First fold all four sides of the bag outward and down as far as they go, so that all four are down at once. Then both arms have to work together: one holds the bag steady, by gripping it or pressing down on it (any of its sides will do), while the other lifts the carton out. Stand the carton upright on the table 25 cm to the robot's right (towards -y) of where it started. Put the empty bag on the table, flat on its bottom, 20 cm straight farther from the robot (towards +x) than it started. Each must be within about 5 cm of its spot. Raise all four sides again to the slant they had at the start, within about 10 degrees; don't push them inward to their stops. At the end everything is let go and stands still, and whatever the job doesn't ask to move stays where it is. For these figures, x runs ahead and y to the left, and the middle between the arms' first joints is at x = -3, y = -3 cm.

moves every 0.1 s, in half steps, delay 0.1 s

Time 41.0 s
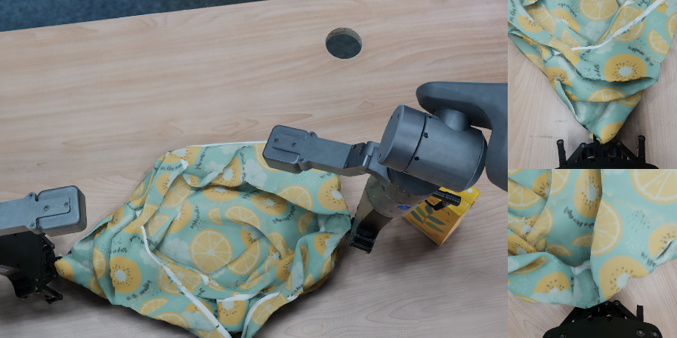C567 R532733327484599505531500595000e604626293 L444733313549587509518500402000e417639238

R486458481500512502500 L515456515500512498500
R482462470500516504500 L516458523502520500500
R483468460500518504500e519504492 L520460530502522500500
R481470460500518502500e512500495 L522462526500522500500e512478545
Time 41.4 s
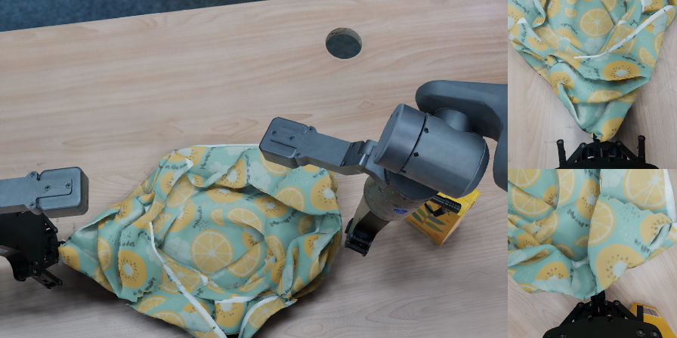C567 R530726323485599507540499592000e607627292 L447724316550587504509499400000e417637241

R477468464500518502500 L526466524500522500500e514474547
R475468466500520502500 L528466522502524500500
R475474466500520502500e494496503 L533468519500524500500
R472474470500520502500e487486511 L533470517500522500500
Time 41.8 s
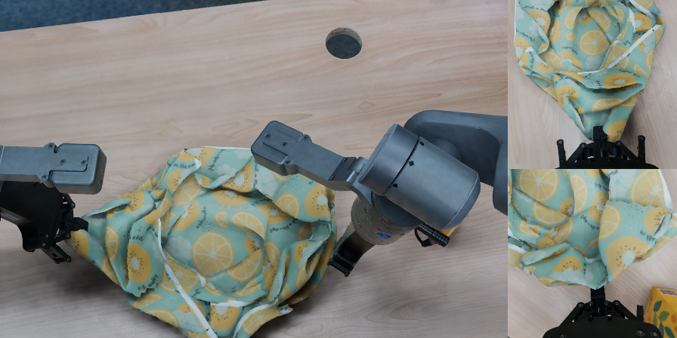C567 R526720316485599509554500584000e608628290 L452717321550586496493499400000e420633250

R479478484502514500500 L525480512502516500500
R485488489500508500500 L515490507500512502500e506476523
R489492493500508500500 L510494501500508502500e502472522
R486490495500508500500 L508492505500508502500
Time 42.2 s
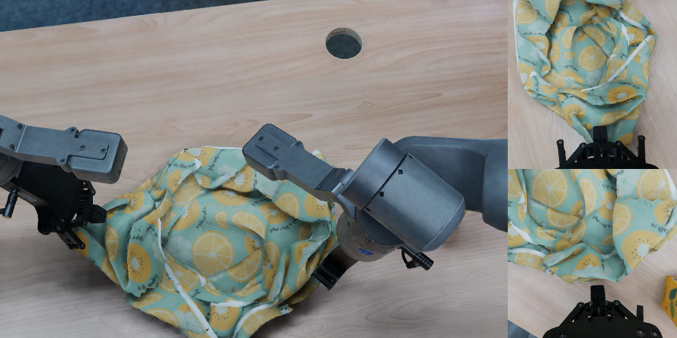C567 R523717312487599510562500579000e606627292 L457714323550586491483499402000e422631255

R487490493502506500500e489486509 L508492501500508500500
R486490495502506502500e491486507 L512494503500508500500
R494494498 L508496501e503480514
L504498500e499480510
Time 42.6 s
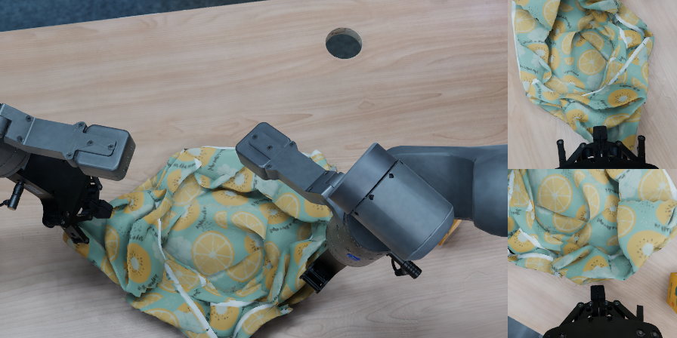C567 R520715311487598511565500576000e604625293 L460712323550586489478500402000e423629257

L492500499
hold
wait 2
R490494503 L510496495
R481490506 L519492492
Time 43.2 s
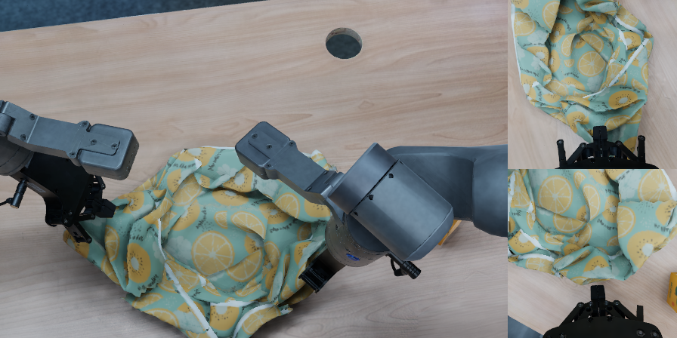C567 R520715311487598511566500576000e604625293 L460712323549586488477499403000e423626258

R479488510 L521490492
R489492509 L510494495
R491494507 L508496495e496476504
R489494507 L508498495e496472506
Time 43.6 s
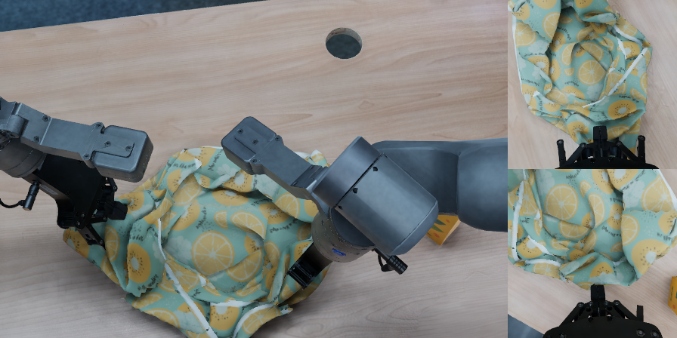C567 R517713311487598511565500576000e601625294 L464710322550586488477500403000e422625257

R485492509 L506496495
R485492509 L510496495
R487494509 L513496493
R491494507 L508496495
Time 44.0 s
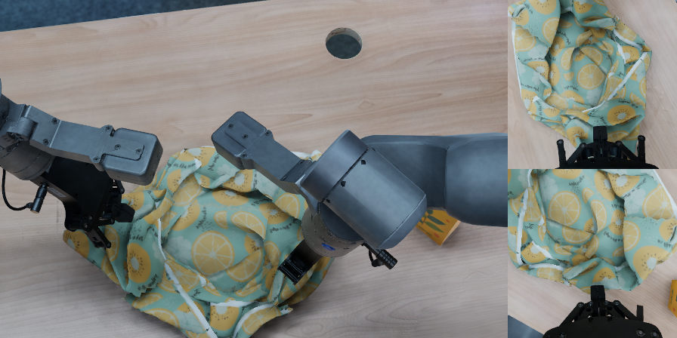C567 R514712312487598511565500576000e599624295 L466710321549586488477500403000e421622258

R496496504 L504498498e500484504
R498498504 Le499486506
hold
hold
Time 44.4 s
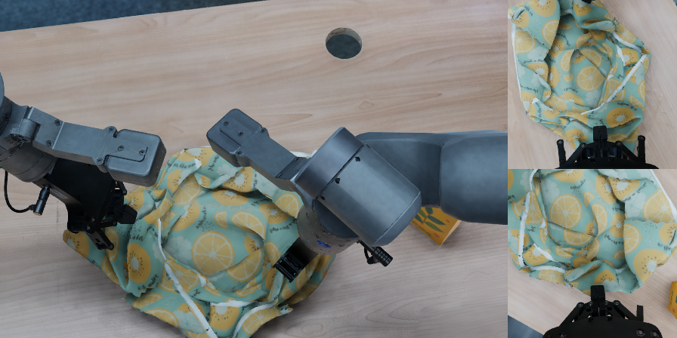C567 R514712313487598511565500576000e598624295 L466709320549586488477499403000e421620258

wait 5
R488498503 L510500495
R479496506 L519498492
R477494508 L517496491
R487496507 L504498496
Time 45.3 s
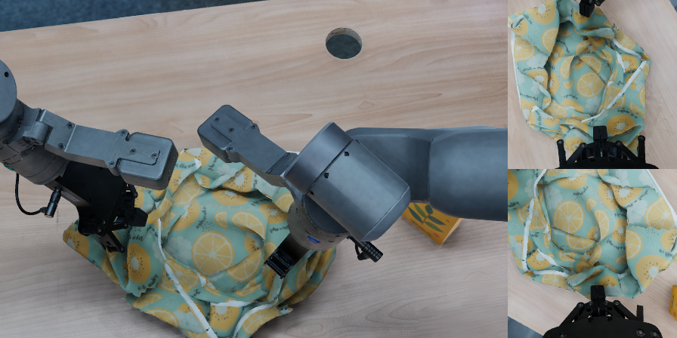C567 R511711314487598511565500576000e596624295 L470709319549586488477499403000e421620258

R490498505 L504498498
R490500505 L506500497e499480506
R488498505 L508500495e499478506
R486498505 L506498497
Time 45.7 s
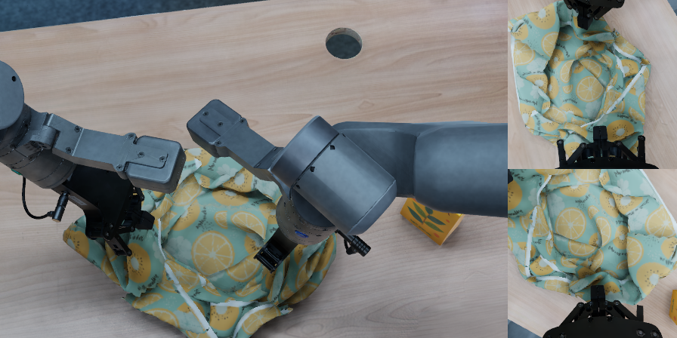C567 R508711315487598512566500576000e593624296 L471709318549586488477499403000e420618258

R485498507 L512498497
R490500505 L508498497
R496500502 L504498498
hold
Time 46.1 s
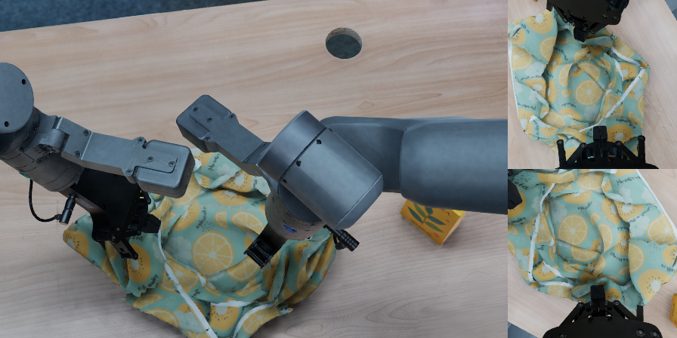C567 R506711316487598512566500575000e591624296 L473709318549586488477499403000e420617258

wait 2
R497486508498510504500 L501496492500484500514
R496474518495520508500 L505496484500468500510
R497468530495522510500 L504494476500464500517
R497470530495522510500 L506492474500464500509
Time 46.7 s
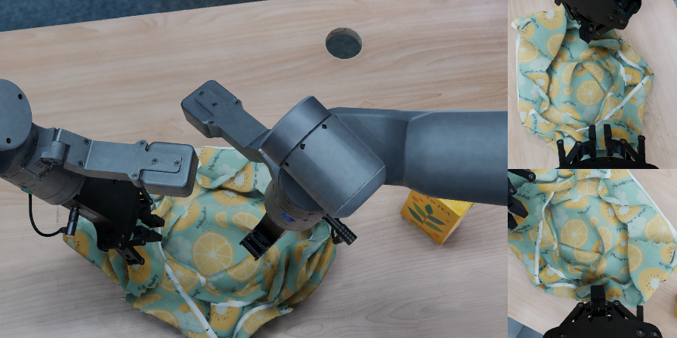C567 R505708317484598510571505570000e592624296 L474709316550587496492500400011e416616253

R497474532497524510500 L506494472500464500515
R497476534497524510500e511514493 L506494472500464500511
R497482538495524510500e509520493 L507496470498464500516
R493490536493524511500 L508496473498464498511
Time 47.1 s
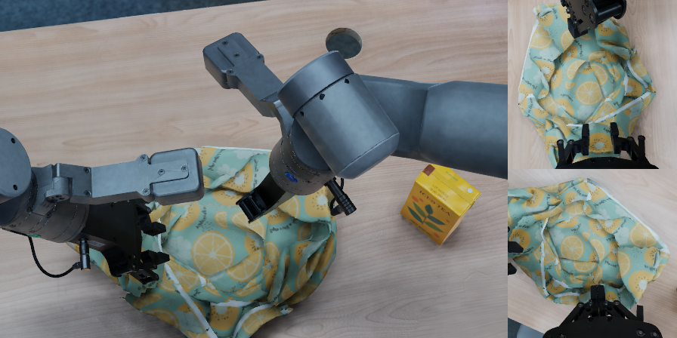C567 R504702324479597511581512557000e594624296 L475707312549587510519500402028e410615243

R495494540495524510500 L508500471500464498514
R495494540495522510500 L508502471500464500509
R495496540493522511500e495526492 L513504469498464500512
R492496542493524511500e493532489 L514504471498464500508e491520459
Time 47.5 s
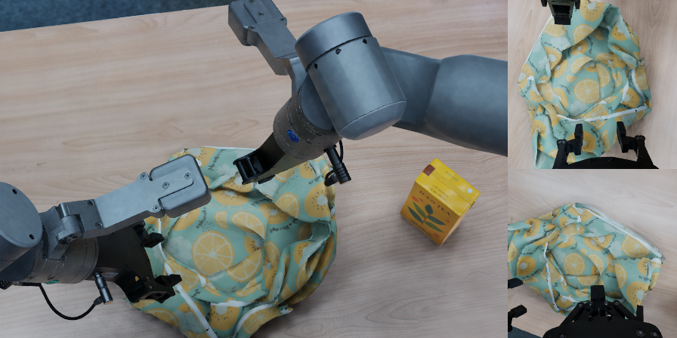C567 R503700332473596511588520543000e594626295 L477707307544587523545500411044e406616234

R491500539493524509500 L514510471500464500509e495524463
R491500539495522510500 L519514467500464498505
R489502539495522510500 L521518466498464498505
R489506539493524509500e477534488 L521520468498464500500
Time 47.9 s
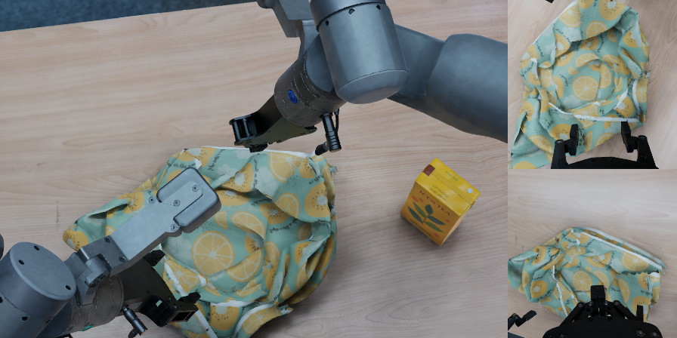C567 R501700341468594512592528527000e591630294 L480709303536586535568501427054e406619228

R485510539493524511500e471542484 L523524468498466500500
R481518533493524511500 L529524466498466498500
R479524534493522511500 L533524467498464498500
R477526536493522509500 L533526467498464498500
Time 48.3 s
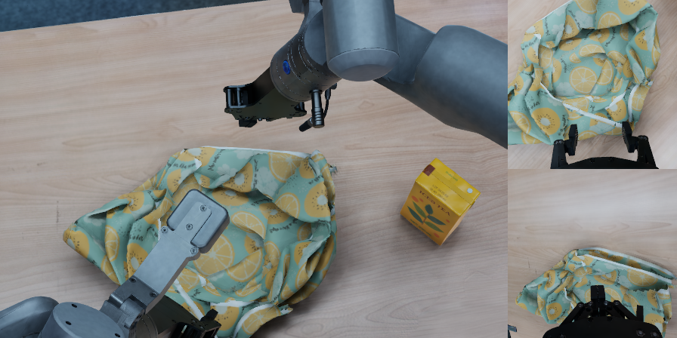C567 R498701349463592514593536510000e586635292 L483713297525587543586501448056e407625227

R481536533495522508500e455526486 L533526469498468498500
R480540522495516508500e459528483 L526522472498472498500e520552498
R481540508493512507500 L522516478498480498500e518544496
R492534505498508504500 L518514481498484498500
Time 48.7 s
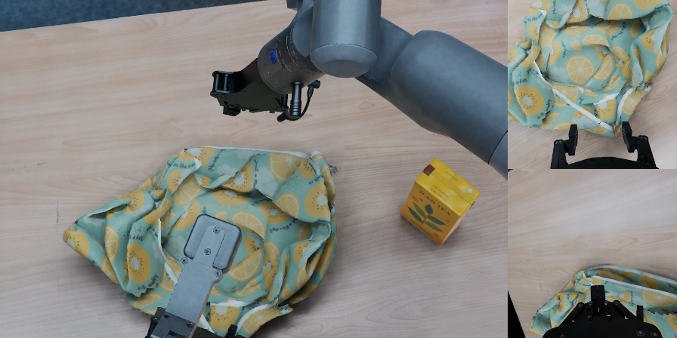C567 R493708355459590516591541497000e579639290 L487717293515587548595501469056e410634228

R494528503 L515512487500486498500
R498528500498504500500 L513510489500488498500
R496522498 L509508489498490500500
R498520498 L509506491498492500500
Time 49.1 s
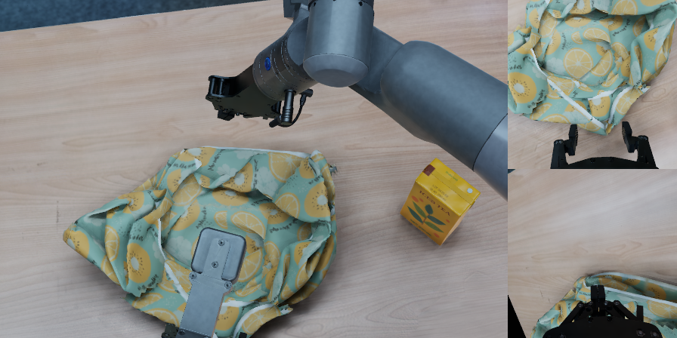C567 R492713356458589517590543494000e576640289 L489719290510587549598501478056e413639228

R498518498 L509506493500494498500
R500520498500502500500 L506506495500494498500
R498520498 L504506494500492500500
R500516498 L504504496
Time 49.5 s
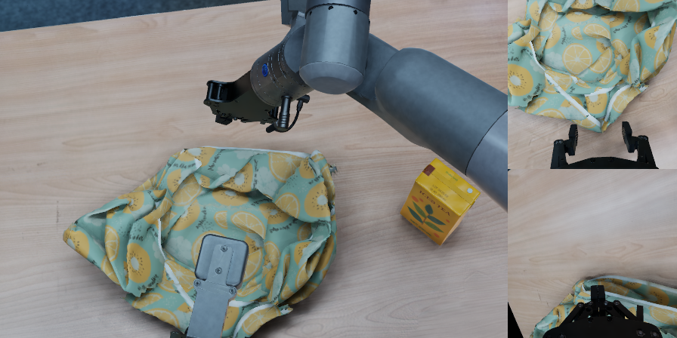C567 R491716356458589517590544493000e574640289 L491720289508587549599500483056e414641228

R500508498 L502504496
R502504498
hold
hold
hold
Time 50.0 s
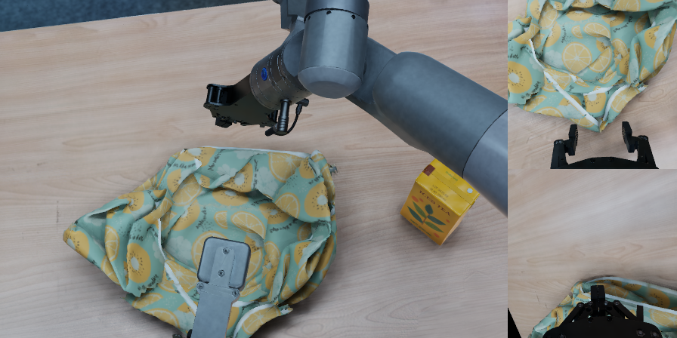C567 R491717356458589517590543493000e573641289 L491720289508587550599500485056e415642228

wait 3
R498526506 L502522502
R495552510 L504544504498498500500
R498564504 L504552498
R500562502 L504548496
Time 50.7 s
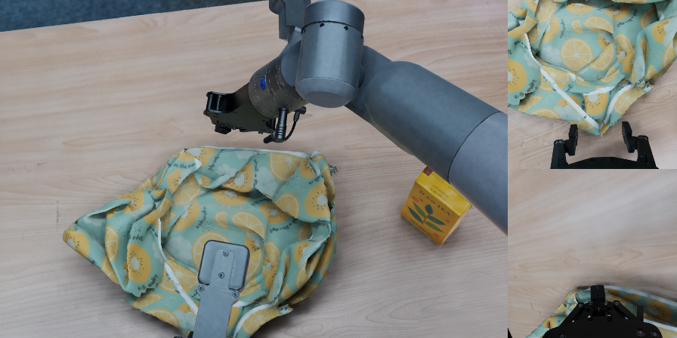C567 R491724357458589517590544493000e569641288 L491726289507587549599500486056e417644229

R501546492 L502538502
R502532482 L503528510
R500516482 L503512514
R499508484 L503502510
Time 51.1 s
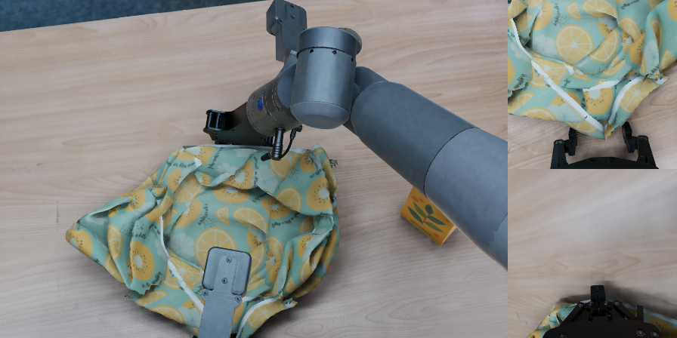C567 R490732356459589518590543493000e563641286 L492733290507587548599500486056e419647230

R497502486 L501498508
R497502484 L501498510
R495492486 L501484514
R495484486 L501472516
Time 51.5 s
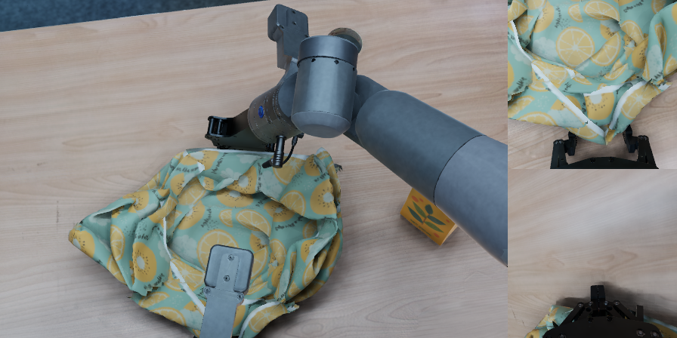C567 R491732354459589518590543493000e567643286 L492733290507588548599500486057e419647230

R495480488 L500464522e496498496
R497478488 L498462526e496498496
R497480484 L498466528
R496482482 L497468530
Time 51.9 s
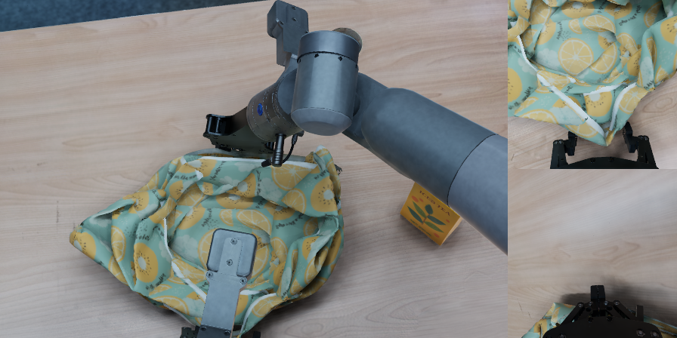C567 R491728353459589518590543493000e571644286 L493728293508588547599499485057e419647230

R496482482 L497470534
R496482482 L499470536
R497492486 L498480526
R499500492 L499490516
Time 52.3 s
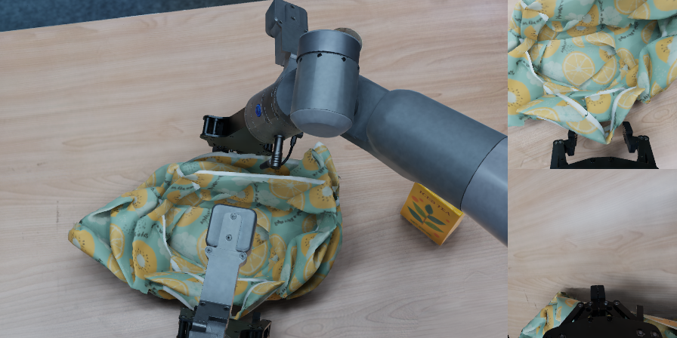C567 R490724350459589518590543493000e575645286 L493723297508588548599499485058e419646232

R501504494 L498498506
R500504496 L498498506
R500504496 L498498506
R500502496 L498498506
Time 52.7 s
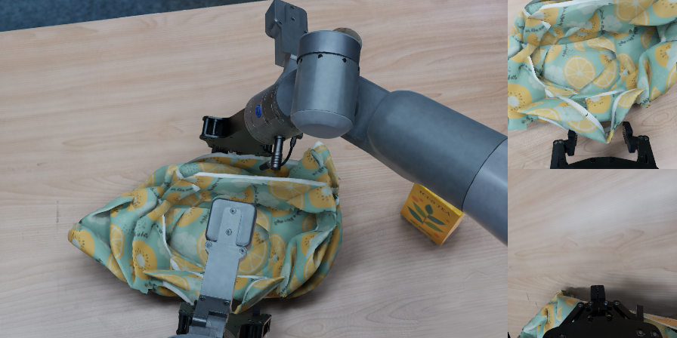C567 R490724350458589518590543493000e576645286 L493723298508587548599499486058e419646232

R500502496 L498498504
R500502496
hold
hold
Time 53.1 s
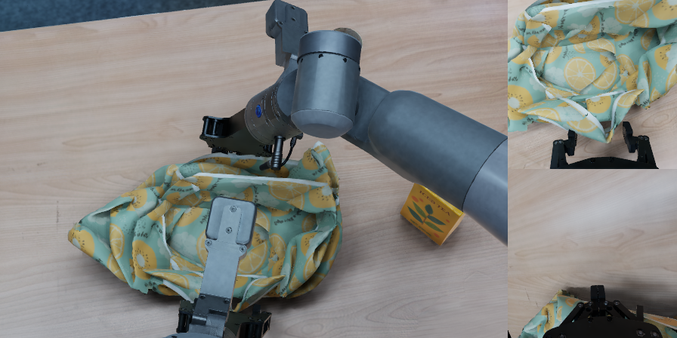C567 R490724350458589518590543493000e576645286 L493722299508587548599500485058e418645232

hold
R505480510498500502514 L489482487502498494500
R510456523500500504507 L480464472505496486500
R522436524503500506514 L472466478506494480505
R527422514505500508509 L471478488506494476505
